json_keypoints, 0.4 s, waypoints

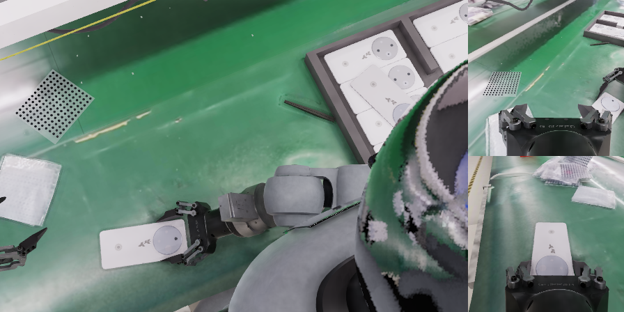R 236 179 8, 21 77 -61, 96 -26 1, 71. L 339 357 152, 40 -68 -62, -86 -51 0, 88. Camera 30 125 1012, 28 -13 -95, -41 -91 0
{"right": {"points": [210.4, 86.6, 80.3, 192.1, 190.5, 7.2, 279.9, 166.6, 7.8]}, "left": {"points": [290.7, 438.5, 225.3, 292.6, 329.5, 151.7, 385.2, 384.6, 151.4]}}

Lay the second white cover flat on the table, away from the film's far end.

{"right": {"points": [209.1, 87.9, 79.4, 194.1, 191.1, 6.7, 274.9, 169.2, 7.1]}, "left": {"points": [290.5, 438.4, 225.3, 292.0, 329.2, 151.6, 385.4, 384.8, 151.4]}}
